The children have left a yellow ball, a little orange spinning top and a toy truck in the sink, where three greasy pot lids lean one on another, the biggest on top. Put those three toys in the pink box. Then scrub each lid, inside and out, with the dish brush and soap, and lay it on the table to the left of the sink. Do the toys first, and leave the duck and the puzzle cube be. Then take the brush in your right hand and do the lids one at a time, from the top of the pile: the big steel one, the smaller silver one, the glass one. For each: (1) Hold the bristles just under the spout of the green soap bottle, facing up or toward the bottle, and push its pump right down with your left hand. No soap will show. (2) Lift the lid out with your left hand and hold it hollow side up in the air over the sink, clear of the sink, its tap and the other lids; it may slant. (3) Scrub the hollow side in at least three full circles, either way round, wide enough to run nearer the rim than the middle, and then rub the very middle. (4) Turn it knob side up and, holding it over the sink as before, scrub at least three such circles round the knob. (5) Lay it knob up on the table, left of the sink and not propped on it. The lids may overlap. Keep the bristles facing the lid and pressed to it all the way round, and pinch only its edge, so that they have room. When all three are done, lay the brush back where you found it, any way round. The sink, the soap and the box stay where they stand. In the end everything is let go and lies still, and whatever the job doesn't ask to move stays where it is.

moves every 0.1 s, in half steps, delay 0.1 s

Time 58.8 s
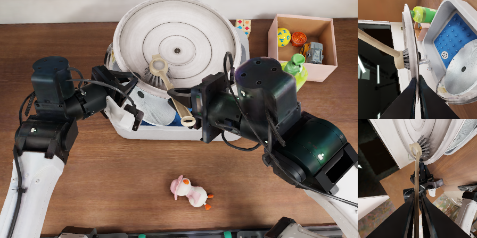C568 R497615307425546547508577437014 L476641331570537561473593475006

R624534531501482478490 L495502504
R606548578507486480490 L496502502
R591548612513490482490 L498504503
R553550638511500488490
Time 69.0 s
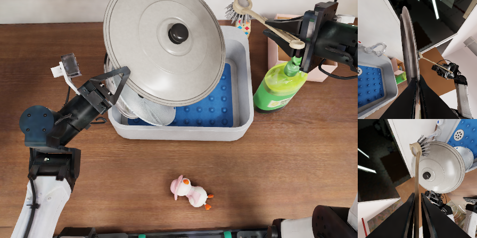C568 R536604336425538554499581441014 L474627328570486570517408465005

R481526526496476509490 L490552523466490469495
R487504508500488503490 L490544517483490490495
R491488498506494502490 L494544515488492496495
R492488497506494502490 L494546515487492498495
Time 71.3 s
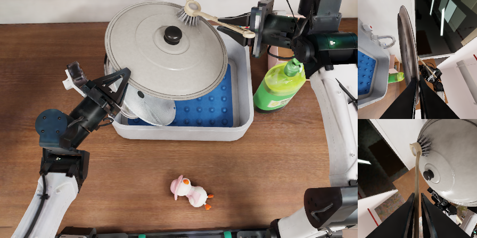C568 R515621353414531540499579438014 L472636333563488577499401486006

R352442471495520504490 L500486497
R385458410493518500490 L501486496
R411476372492514497490 L501486496
R463492339495512496490 L500486497506500502495
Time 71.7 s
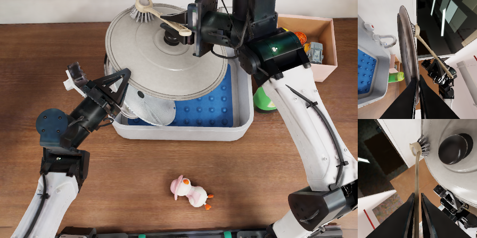C568 R487615345414530541499580440014 L472636333563489577498401487006

R502506328497508498490 L498486499506498502495
R558522341492506497490 L497486500506496502495
R591536356488504496490 L497486500506496502495
R625542391487498500490 L496486502504496501495
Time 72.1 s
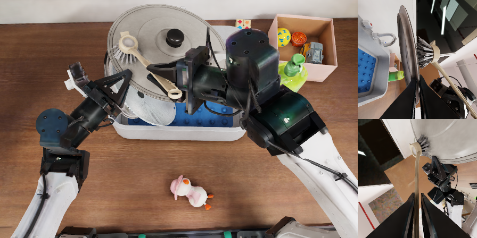C568 R484612318412528538502582442014 L473636332565489575498401487006

R642544415488488503490 L494488501
R652550477494486505490 L496488502
R650550518504480505490 L497490500
R633550576504486501490 L500492500
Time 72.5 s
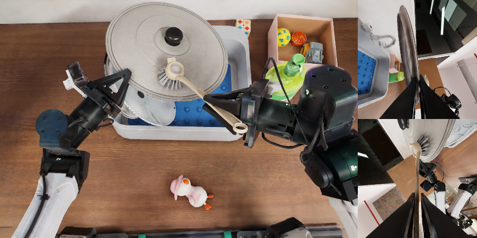C568 R513616305412528538499580440014 L472636332563488576500401485006

R619538615510494497490 L500494500
R567534663501506496490 L504492498
R526538685489514494490 L505494496
R464518673481518496490 L506492495500506497495
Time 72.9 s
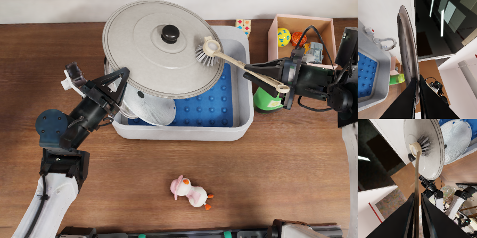C568 R530623328412528537499579439014 L471636333561488578501401484006

R426506667475524496490 L506494495501506498495
R382490626477524498490 L506494495
R357482593480526500490 L505496496
R350462519486522502490 L502496497
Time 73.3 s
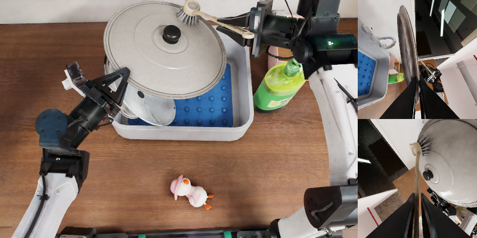C568 R515621353413530540499579439014 L472635333562488577499401486006

R356446469490520503490
R385466413490518500490
R407484374491514498490 L498498503
R461500340492512497490 L495500504
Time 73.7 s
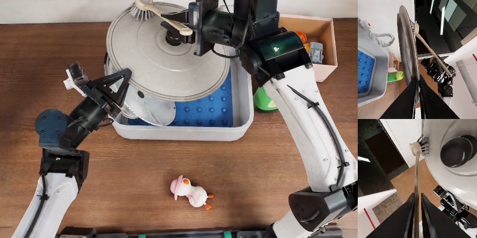C568 R490615349414529542499580441014 L473635332564488576498401486006

R500512327494508495490 L494500505502494504495
R556530339488506496490 L494500505500494503495
R589546356484504495490 L494500505
R622554392481496498490 L494502505
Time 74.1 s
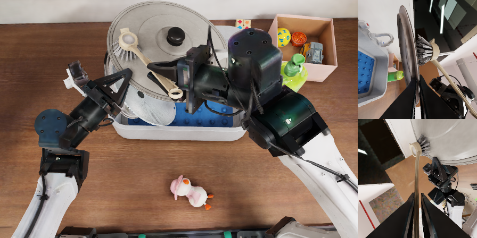C568 R487611314412527539501583444014 L473634332565487575499401484006

R638556417482488501490 L494504505
R651558479490486503490 L496502502
R650558521499480504490
R634554579504488501490 L501504498
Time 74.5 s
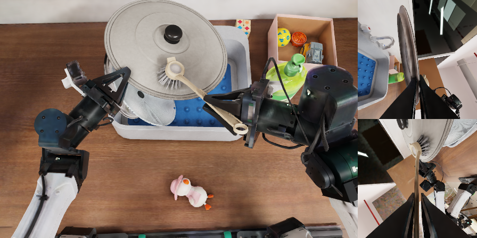C568 R509614304412528538500580441014 L472634332563487576501401483006

R618542619508496499490 L503504500
R565536662498506496490 L505502496498504496495
R526540685485514494490 L506502495498506496495
R465522676479518494490 L508502493498508496495
